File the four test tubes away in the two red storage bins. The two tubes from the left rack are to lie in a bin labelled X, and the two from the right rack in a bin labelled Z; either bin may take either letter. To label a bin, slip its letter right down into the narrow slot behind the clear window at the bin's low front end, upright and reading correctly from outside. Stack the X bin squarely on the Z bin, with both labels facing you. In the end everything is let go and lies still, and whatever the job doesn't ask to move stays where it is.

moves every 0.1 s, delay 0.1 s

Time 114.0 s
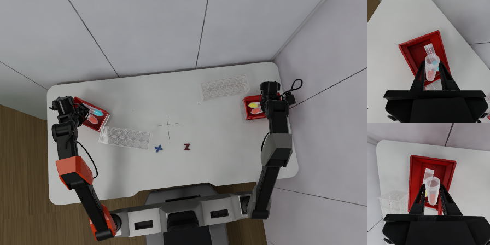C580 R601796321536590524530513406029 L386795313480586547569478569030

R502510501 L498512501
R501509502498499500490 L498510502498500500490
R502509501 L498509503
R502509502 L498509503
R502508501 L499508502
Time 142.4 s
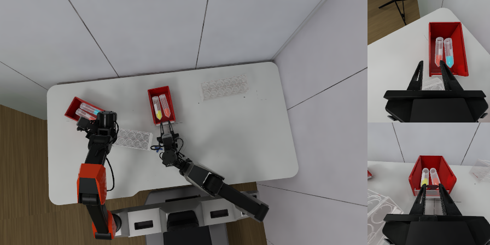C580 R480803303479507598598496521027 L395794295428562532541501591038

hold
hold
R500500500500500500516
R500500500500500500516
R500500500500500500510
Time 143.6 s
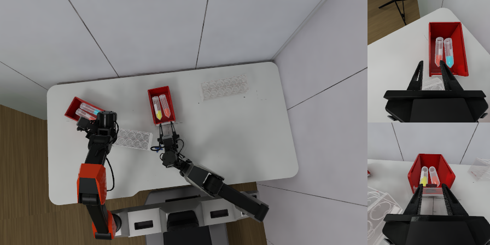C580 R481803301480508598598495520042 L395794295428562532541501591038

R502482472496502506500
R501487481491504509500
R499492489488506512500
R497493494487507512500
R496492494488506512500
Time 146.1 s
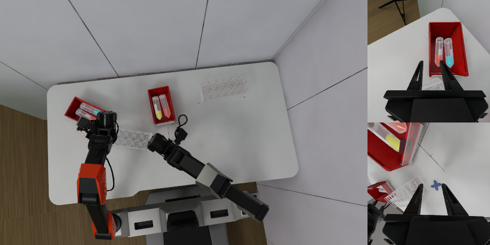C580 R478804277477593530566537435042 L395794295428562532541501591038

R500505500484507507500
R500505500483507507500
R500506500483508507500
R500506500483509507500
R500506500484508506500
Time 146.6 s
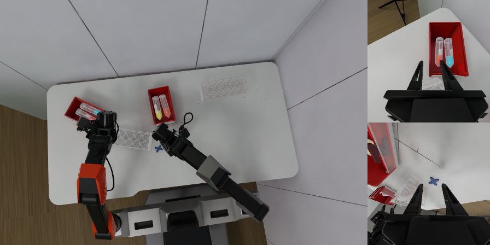C580 R477807275467594504554522419042 L395794295428562532541501591038

R500506500484508506500
R501504501490505504500
R501504501490505503500
R499504498486507505500
R500504501490506504500
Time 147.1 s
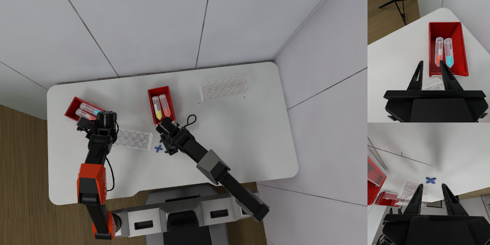C580 R477809273459590485544505411042 L395794295428562532541501591038

R503503504496503501500
R501500502
R500500502
R500499502
R500499502
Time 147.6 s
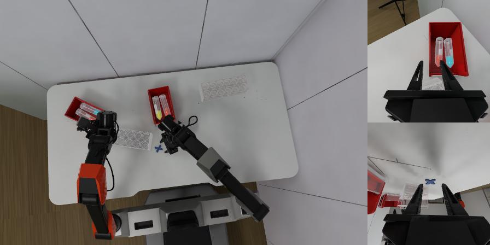C580 R477810274457588481542501409042 L395794295428562532541501591038

hold
hold
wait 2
R498504500500499500500
R497507499501498500500
R496509499500497500500
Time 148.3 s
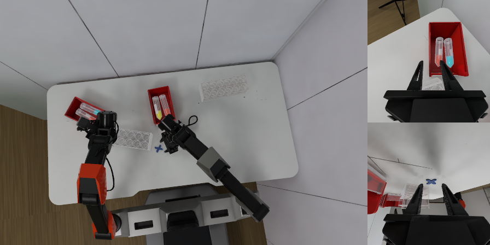C580 R477810274457588481541500409042 L395794295428562532541501591038

R496508498500497500500
R497508499
R498508499
R499508499
R500505499
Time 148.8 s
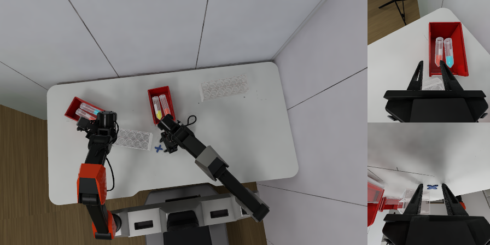C580 R476815275457588480542500409042 L395794295428562532541501591038

R500502499
hold
hold
hold
hold
R498499497
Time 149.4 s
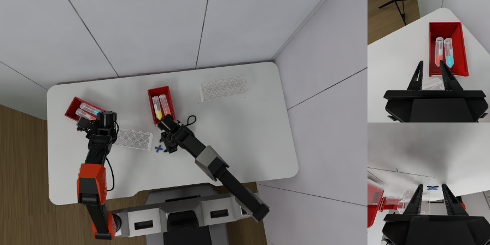C580 R476815275457588480543500409042 L395794295428562532541501591038

R497497496
R497499496
R497501497
R499501499
hold
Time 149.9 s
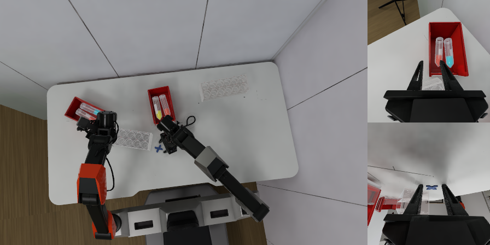C580 R475815274457588480543501410042 L395794295428562532541501591038

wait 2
R499500499500500499495
R499500499500500499495
R499501499500499500492
R500501500500500500492
R500500500500500500492
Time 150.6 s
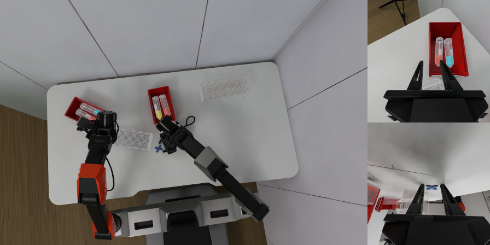C580 R475815274457588480543501410034 L395794295428562532541501591038

R501500500500500500492
R501500500500500500492
R501500500500500500492
R500500500500500500495
R500500500500500500495
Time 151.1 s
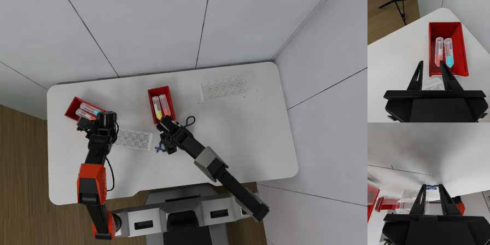C580 R475815273457588480543500410027 L395794295428562532541501591038

R500488501503500503506
R499476501505500507500
R500478500503500505500
R500487500
hold
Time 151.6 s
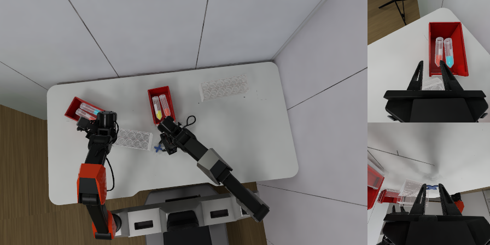C580 R475809274453587484543507410027 L395794295428562532541501591038

hold
hold
R500498499
hold
hold
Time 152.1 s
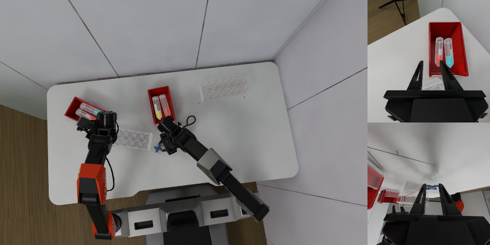C580 R475810273453587483543506410027 L395794295428562532541501591038

R502497501507496499500 L492507504500500500505
R504495502514492497500 L483514507500500500505
R505492501517491496500 L477519508
R503491499517491496500 L476523507
R504492499516491495500 L485516504
R505492500516491495500 L493507500
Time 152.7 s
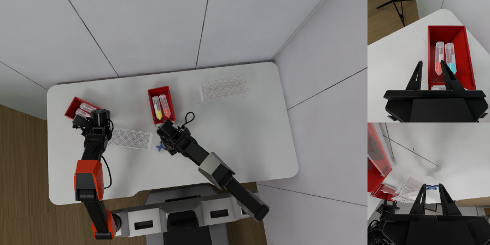C580 R477807275460592499555524420027 L388800299428561533541500591042

R505492500516491495500 L499502499
R504492499516491495500
R504493499517491495500
R505493499517491495500
R505493499516491495500
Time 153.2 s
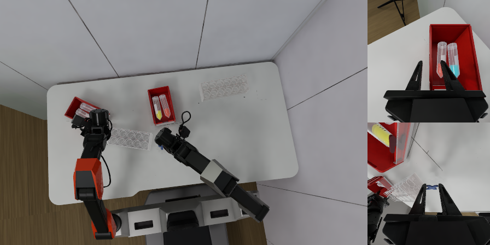C580 R480804276467592521569539439027 L387801298428561532541501591042

R505492500516491495500
R505493500516491494500
R506493499516492494500
R505493499516492494500
R505493499516492494500
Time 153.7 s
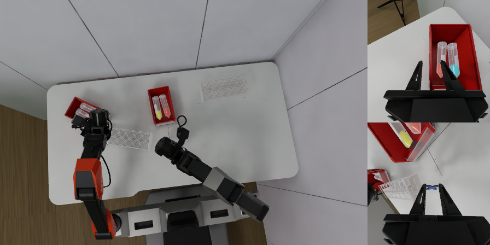C580 R483801278471586543581546463027 L387801298428561532541501591042

R505493499516492494500
R506493499516492494500
R506493499517492494500
R506493499517492494500
R506494499516493493500
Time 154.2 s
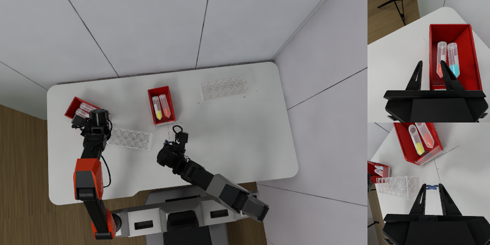C580 R485797279472573563589544489027 L387801298428561532541501591042

R506493499516493493500
R505493499516493494500
R506493499516493494500
R506494499516493493500
R507494499516494493500
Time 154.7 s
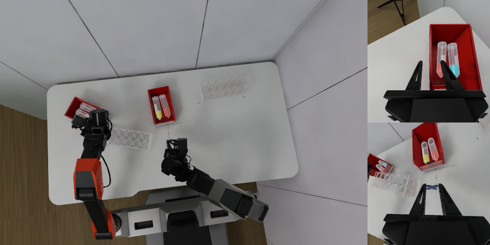C580 R488794280471555578594532512027 L387801298428561532541501591042

R507493499516494493500
R507493500517494493500
R506494500515495494500
R506496499514495494500
R505497499510496495500
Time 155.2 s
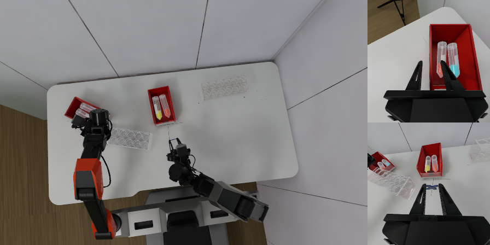C580 R490789280467534588594515529027 L387801298428561532541501591042

R505498499510497495500
R505497500512496494500
R505499500510497495500
R504502500504499497500
R502502500
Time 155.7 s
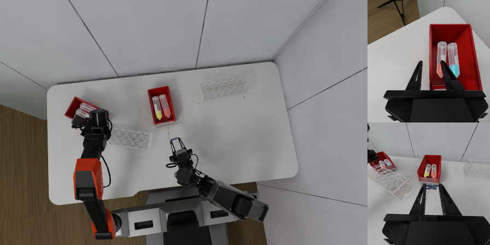C580 R492787280464521591593501537027 L387801298428561532541501591042

hold
hold
hold
L499500500500501500460
L500500500500501500460
L500500500500500500472
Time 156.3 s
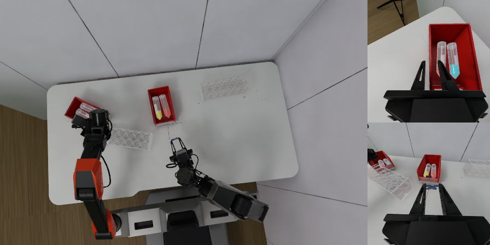C580 R492788280464521591593500537027 L387801298428561533542501591018

L500500500500500500492
L500500500500500500495
L500501500500500500495
L500500501500500500495
L498485502500501500495
L497469503500502500495
L491464512502508500495
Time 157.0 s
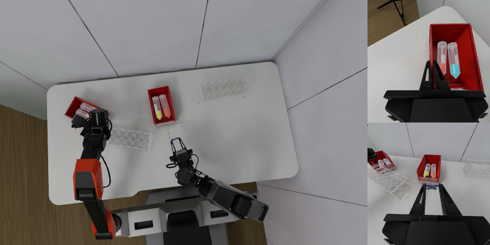C580 R492788280464520591593500537027 L387799298429563531544504590006

L485464522505513500495
L489465524505515500495
L498464523504517500495
L510464521504516500495
L517465517505514501495
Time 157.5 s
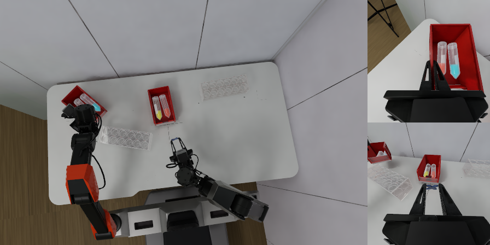C580 R492788280464520591593500537027 L386785308442564551567503574006

L524471514504512501495
L530474513503512500495
L532477511503511500495
L532480510503510500495
L534485508502510500495
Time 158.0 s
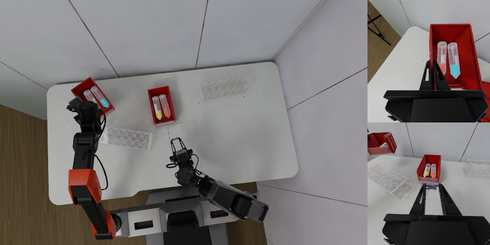C580 R492788280464521591593500537027 L397777312451563561579502561006

L535486509503510500495
L535488507502509500495
L536489506502508500495
L536491506502508500495
L537492506502508499495
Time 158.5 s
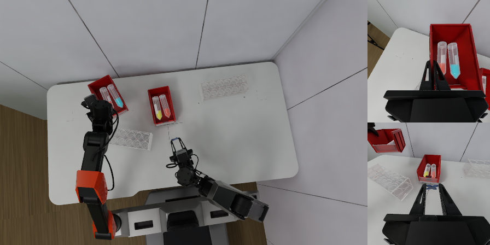C580 R492788280464521591593500537027 L414773315462563568588502548006

L536494505502507499495
L536494504502507500495
L537495504502507500495
L537496504502506499495
L537497503503506499495
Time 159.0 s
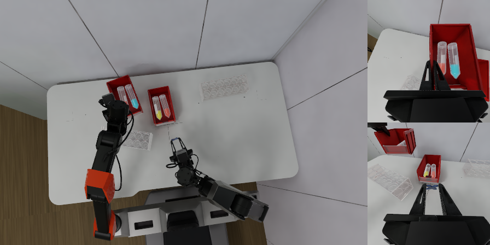C580 R492788280464520591593500537027 L430773316469563571593502538006

L536498503503506500495
L536498503502506499495
L536499503502505499495
L536500503502505499495
L536501502502505499495
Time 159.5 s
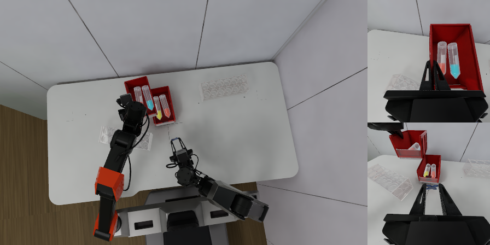C580 R492788280464520591593500537027 L446775317476563574596502529006

L534501502502505499495
L529500502502504499495
L523499502502503499495
L514496502
L511496501
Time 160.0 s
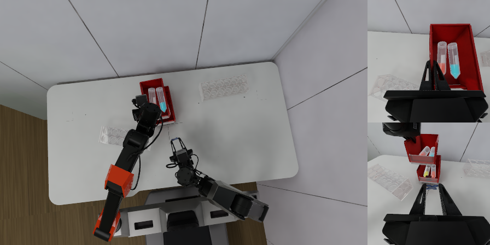C580 R492788280464520591593500537027 L459778318482564575598502522006

L511496501503501499495
L513497501503501499495
L511496501
L510496501502501499495
L510496502
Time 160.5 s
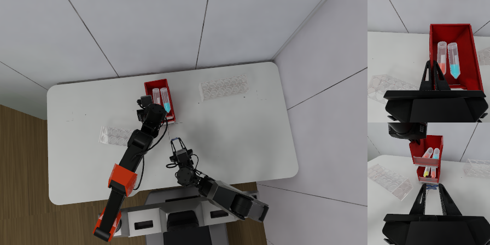C580 R492788280464521591593500537027 L463779318482563576598502521006

L510496501502501499495
L509496501
L505495501
L502494502
L501494502
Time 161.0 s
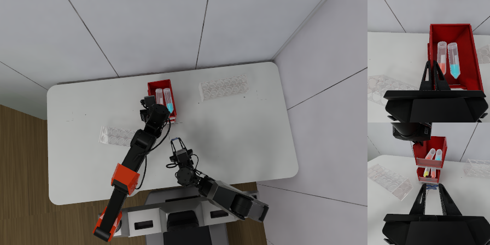C580 R492788280464521591593500537027 L466779318483563576598503519006

L501494501
L501494501
L501494501
L501495501
L501498500
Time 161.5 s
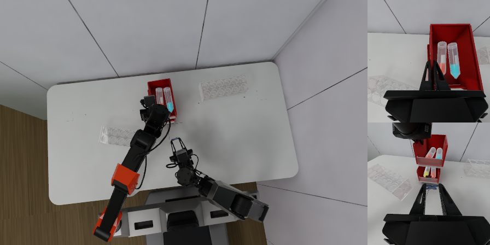C580 R492788280464521591593500537027 L466778318484562577598501520006

hold
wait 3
L497502498
L495503496500499499495
L493502494
L495502496501499499495
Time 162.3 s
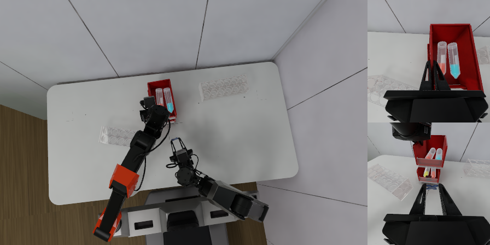C580 R492788280464521591593500537027 L466779317484562577598501520006

L496504498
L496506498
L496504499
L497500500
L497497500
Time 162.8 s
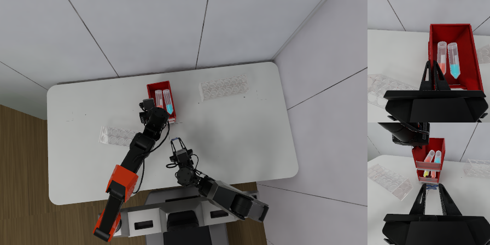C580 R492788280464521591593500537027 L466781316484561577598500520006

L497498500
L497498500
L498498501
L498499501
hold
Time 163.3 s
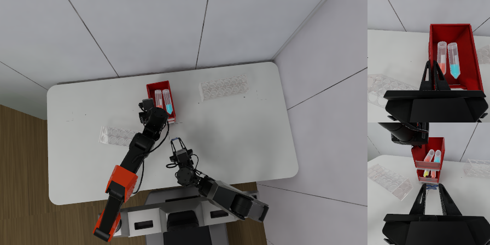C580 R492788280464521591593500537027 L465781316484561577598500521006

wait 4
L499500500500499500495
L499503500
L499506500
L499505500
hold
L499502499
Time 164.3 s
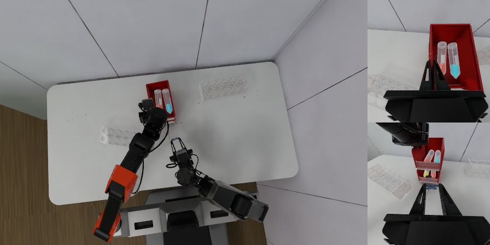C580 R492788280464520591593500537027 L465781316484561578598499521006

hold
L499501500499500500538
L500500500500500500538
L500502499499500500528
L501503499499500501508
L501503499
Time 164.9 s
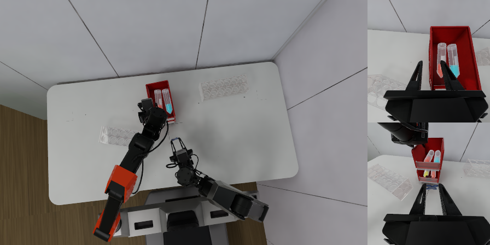C580 R492788280464521591593500537027 L464781316483560578598499522042

L501502500
hold
L503493489
L505485479
L505477472
L504472472501500499500
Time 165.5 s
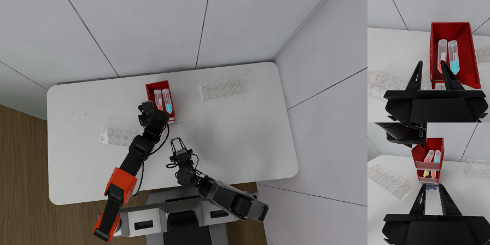C580 R492788280464521591593500537027 L465777311483561578598500522042

R496492508496502499500 L489479486500496499500
R491485515492505497500 L476486500500494500500
R486473520491506499500 L466492509500492500500
R486469522491506500500 L463495510500492500500
R487472522490506498500 L465497509500492500500
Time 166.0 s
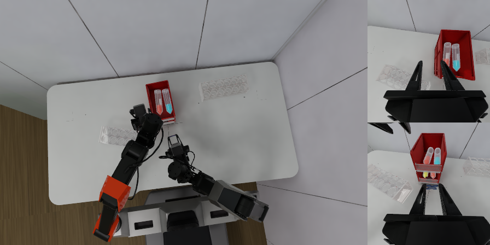C580 R489783286472535589595499530027 L455770309476561576595499531042

R486473522490506498500 L465499509500492500500
R486476522491505498500 L465502509500492500500
R486477522491505498500 L465505509500492500500
R489485525493504499500 L466508509500493500500
R491492526497503500500 L470511508500493501500
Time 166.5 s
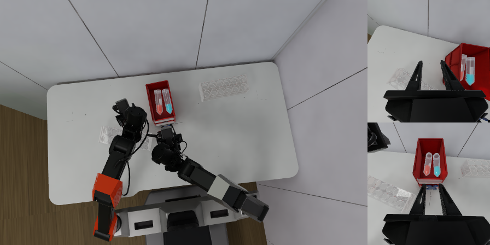C580 R483774294481550585597498523027 L441770312468560573591498541042

R495498521 L477509505500495501500
R496502517 L489505502
R497501515 L496503500
R498500515
R499501513
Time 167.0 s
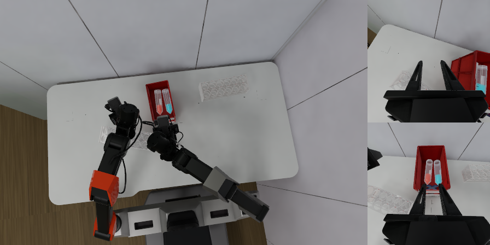C580 R480773303483551584598498521027 L433773314463560571588499547042

R499501510
R500500506
R500502501
R501503497
R501505495
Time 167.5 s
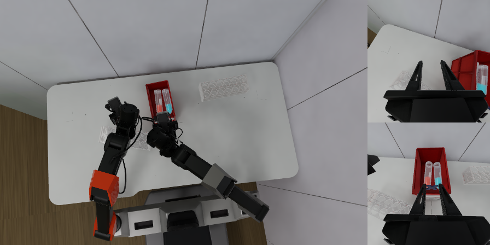C580 R480775306483551584598498521027 L433773314463560571589499546042

R501503495
R501500497
R501498499
R500497500
R500497500
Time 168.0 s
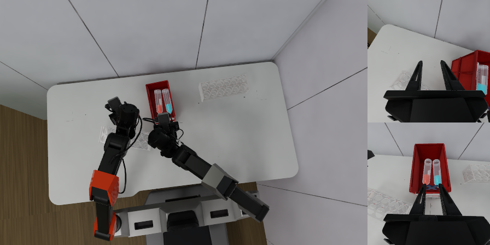C580 R481777306484552584598497521027 L433773314463560571589499546042

hold
R499502497500500499500
R498505494501500498500
R496505493
R496506495
R499504498
R500503498
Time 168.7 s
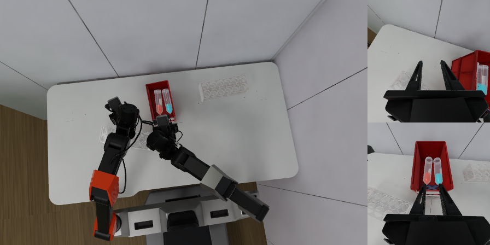C580 R480778304484551584598495521027 L433773314463560571589499546042

R500502496
R500500495
R500500495
R500502497
R499504498
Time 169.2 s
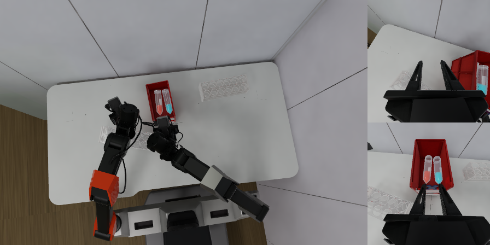C580 R481779303485551585598495521027 L433773314463560571589499546042

R499504498
R499503498
R499502499
R499502499
R499501499
